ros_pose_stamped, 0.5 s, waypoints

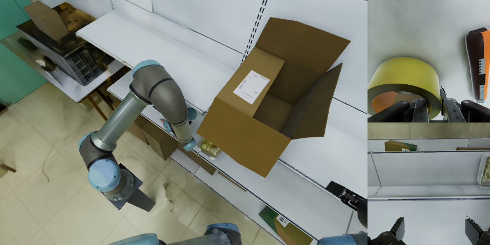R 376 -366 635, 48 0 -88, 1 100 1, 87. L 564 420 32, 17 54 -83, -96 29 0, 19. Camera 51 -58 1172, 39 30 -87, 61 -79 0
right_pose: {position: {x: 0.3757, y: -0.3662, z: 0.6354}, orientation: {x: 0.008, y: 0.968, z: 0.004, w: 0.250}}
right_gripper: {position: 0.0873}
left_pose: {position: {x: 0.5643, y: 0.4200, z: 0.0318}, orientation: {x: -0.567, y: 0.769, z: 0.175, w: 0.238}}
left_gripper: {position: 0.0188}

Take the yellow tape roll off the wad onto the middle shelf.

left_pose: {position: {x: 0.5639, y: 0.4185, z: 0.0359}, orientation: {x: -0.568, y: 0.769, z: 0.176, w: 0.237}}
left_gripper: {position: 0.0461}
